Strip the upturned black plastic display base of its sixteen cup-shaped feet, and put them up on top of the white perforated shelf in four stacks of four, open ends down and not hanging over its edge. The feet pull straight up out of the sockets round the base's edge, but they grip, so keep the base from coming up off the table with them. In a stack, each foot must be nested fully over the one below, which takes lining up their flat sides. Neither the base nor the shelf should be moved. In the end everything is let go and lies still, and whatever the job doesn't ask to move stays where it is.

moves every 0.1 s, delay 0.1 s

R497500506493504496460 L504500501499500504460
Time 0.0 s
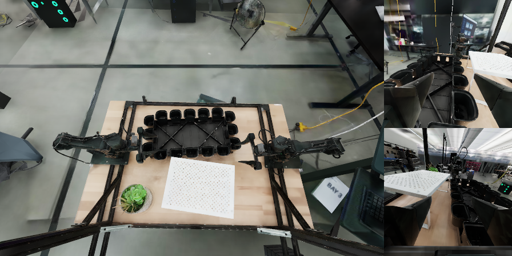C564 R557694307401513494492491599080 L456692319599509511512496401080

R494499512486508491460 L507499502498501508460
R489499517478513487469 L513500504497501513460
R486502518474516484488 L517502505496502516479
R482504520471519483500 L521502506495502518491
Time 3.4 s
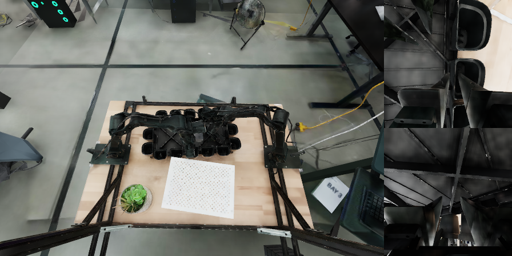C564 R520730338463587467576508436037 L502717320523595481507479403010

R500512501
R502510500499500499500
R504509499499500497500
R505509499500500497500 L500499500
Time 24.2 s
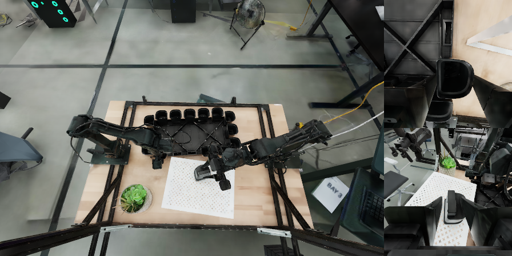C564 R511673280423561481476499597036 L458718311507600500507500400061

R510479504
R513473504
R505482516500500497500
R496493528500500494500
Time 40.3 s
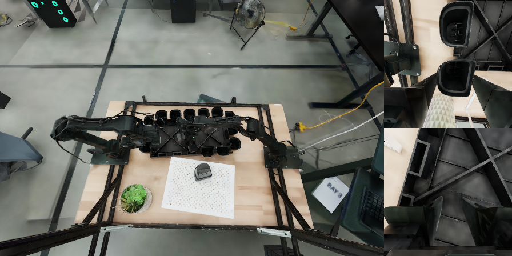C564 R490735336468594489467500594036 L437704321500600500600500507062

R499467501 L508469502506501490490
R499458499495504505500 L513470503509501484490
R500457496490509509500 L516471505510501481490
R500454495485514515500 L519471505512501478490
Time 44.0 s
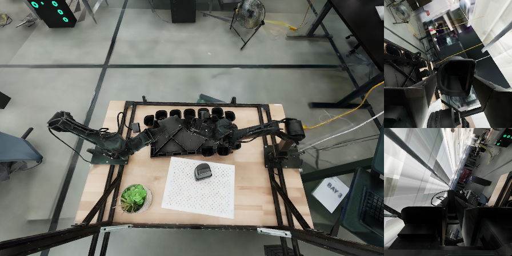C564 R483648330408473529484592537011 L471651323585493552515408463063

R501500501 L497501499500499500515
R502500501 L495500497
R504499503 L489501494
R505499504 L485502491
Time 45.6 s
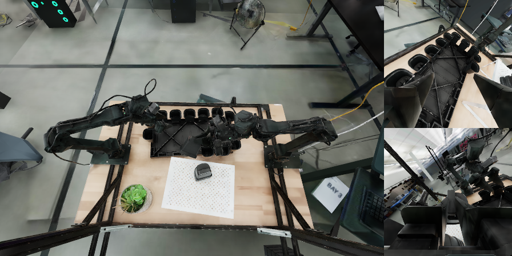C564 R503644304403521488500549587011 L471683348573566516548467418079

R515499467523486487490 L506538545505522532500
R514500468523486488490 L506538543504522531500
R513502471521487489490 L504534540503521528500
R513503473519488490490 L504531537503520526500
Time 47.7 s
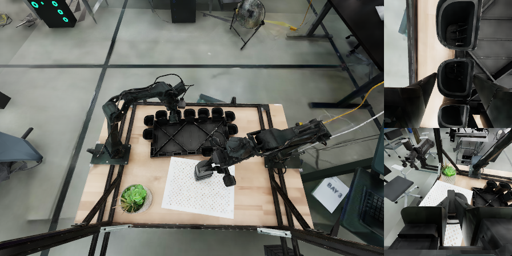C564 R512658280423560477474504597011 L476717376515599501507500400065

R500511500 L500501500500500501485
R500505500500500500526 L500501500500500500485
R500502500500500500526 L500501500500500500486
R500500500500501500520
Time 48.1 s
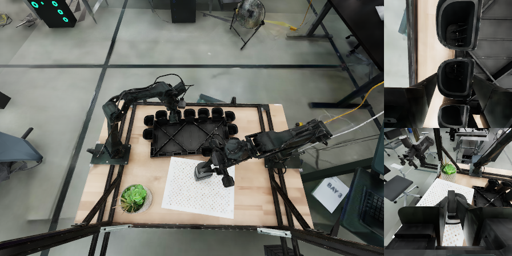C564 R512662280423559477474504597024 L476717376515599501507500400061

hold
hold
hold
hold
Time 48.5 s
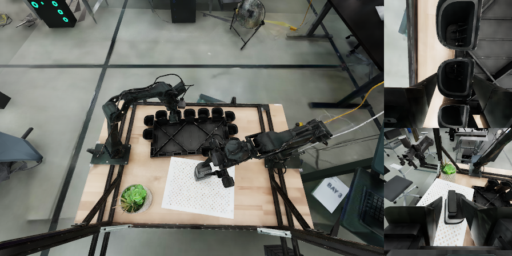C564 R512662280423560478475504597036 L476717376515599501507500400061

R503494501
R506488503
R510478503
R513472504
R508481514500503498500
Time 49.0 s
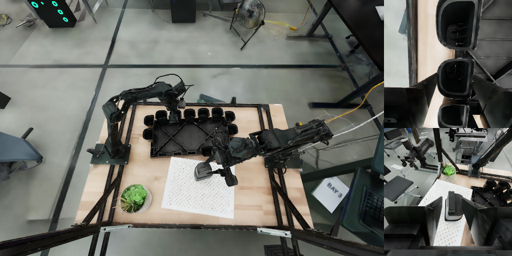C564 R515655281423559478475504597036 L476717376515599501507500400061

R503492523500506496500
R496507534500509494500
R492515539499512493500
R487527545500514492500
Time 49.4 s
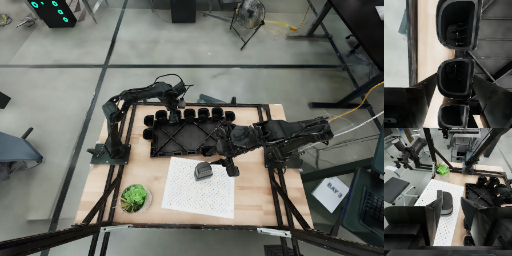C564 R515654291424564485485505599036 L476717376515599501507500400061

R485533547500515491500
R484541550500516490500
R483545551500517490500
R482550549500517491500
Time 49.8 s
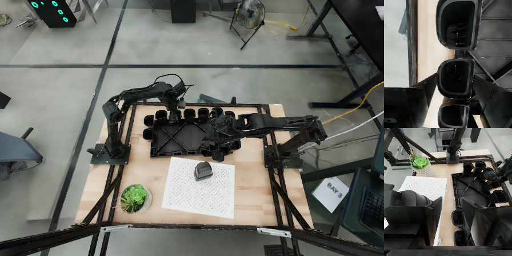C564 R511668311431573500507506600036 L476717376515599501507500400061

R482552548500517491500
R483554546500517491500
R483555545501517491500
R484556544501516492500
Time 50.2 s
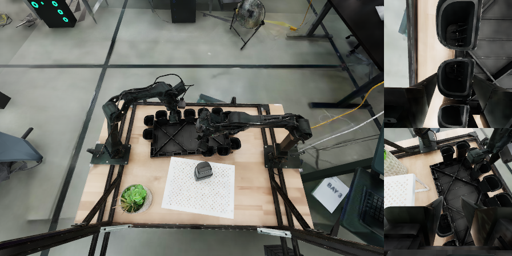C564 R505689330443581515531504595036 L476717376515599501507500400061

R485557542501515493500
R486555538501514495500
R487554536500513496500
R489550528500510497500
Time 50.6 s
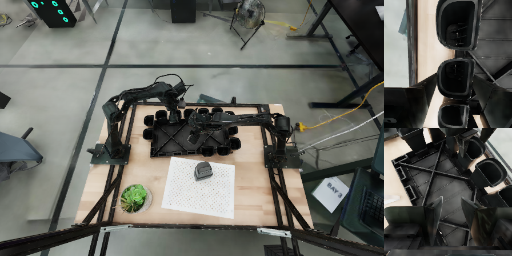C564 R500712347455585526550499587036 L476717376515599501507500400061

R491546523500508497500
R494537512501504498500
R497531504
R500521500
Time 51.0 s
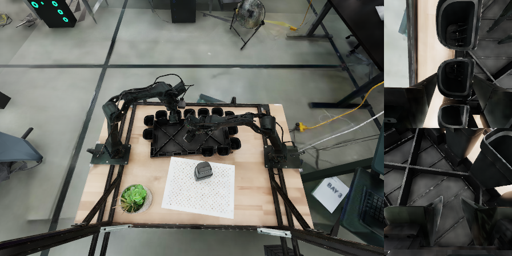C564 R498729354461587530557497582036 L476717376515599501507500400061

R500514500
R501509499
R503509499499500498500
R507513497499500496500 L500499501
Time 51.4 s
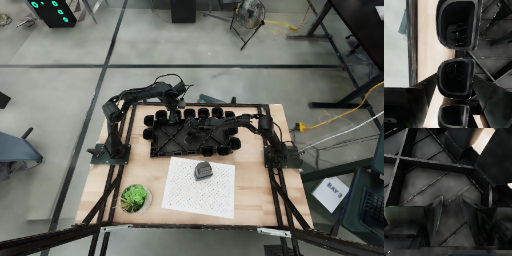C564 R498734354460587530557497582036 L476717376515599501507500400061

R510517497498500495500 L501497501
R510517497498500495500 L501495500
R509515497499500495500 L501492500
R508513498499500496500 L500487500
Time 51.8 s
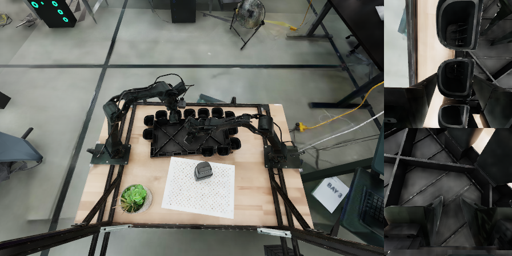C564 R498734354460587530557498582036 L476717377513599500507499400061

R507512498499500496500 L500482500
R506511498499500497500 L500474499
R504508498 L500469500
R499497501500500500500 L500466500
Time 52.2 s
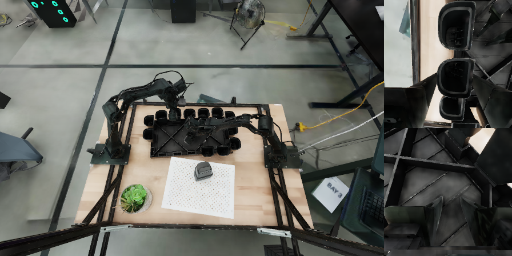C564 R498734354460587530557498582036 L476710376514599500507499400062

R493485502501500503500 L499469499
R497477501 L501468494506503498490
R499467500 L503467490512506495490
R504461497494502508500 L508468484519509493490
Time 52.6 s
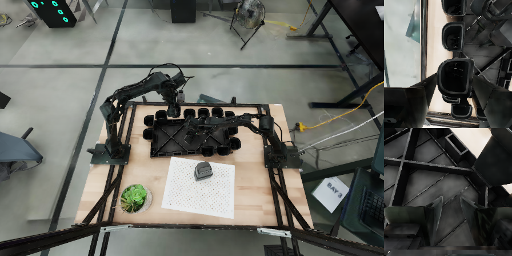C564 R498730354461587530557498582036 L476698375516599505504504400062

R509460495487505515500 L511469480523510491490
R513459493479506521500 L515470476527512490490
R515457492475507524500 L516471474529512489490
R517455491472508527500 L519472470530513488490
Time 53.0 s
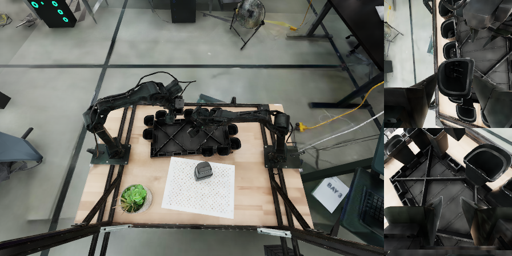C564 R502713352443580518561526575036 L481686366532589532492536407061

R519456490471508528500 L520473467531513488490
R520456490470508529500 L521475467531513488490
R521456491469507529500 L521476466531512488490
R521457492468506528500 L521477467530511488490
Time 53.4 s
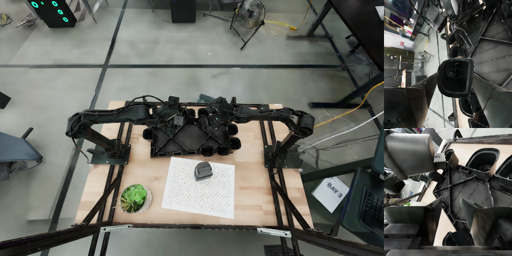C564 R509696349416554500547574547036 L489676353555562556486573433061

R521458492469505527500 L520479466529511489490
R518462493471505525500 L519482469526509490490
R516466495473504523500 L518484471524508491490
R513472497477503519500 L515487476520506493490
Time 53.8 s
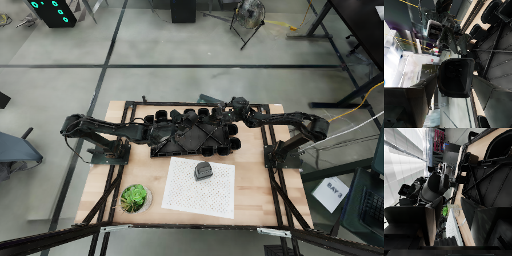C564 R516678346401511495511599504036 L498668338573524564493596472061

R511476498481502516500 L512489480516504494490
R506487499490501508500 L506494489508502497490
R502497500496500502500 L501498497
hold
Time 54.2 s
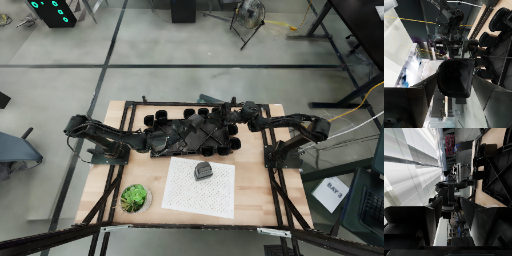C564 R519672345400496497496599487036 L501666332577511563497599487061

hold
hold
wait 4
R494499499
R488498498
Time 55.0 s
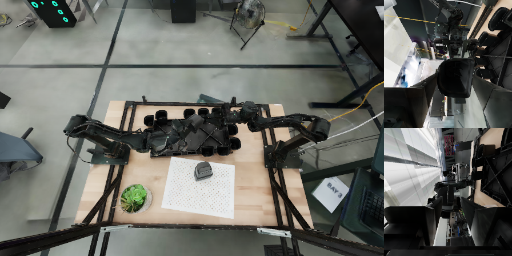C564 R518672345400496497497599488036 L501666332577511563497599486061

R481498497501501500500
R478499498
R482499499
R487500499
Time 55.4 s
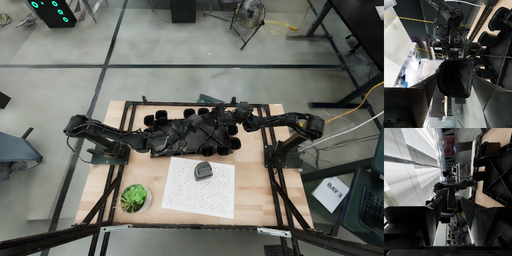C564 R511672344400496498497599488036 L501666333577511563497599486061

R494499500500501499465
R498500500500501499465
R499500500500500500478
R499500500500500500490
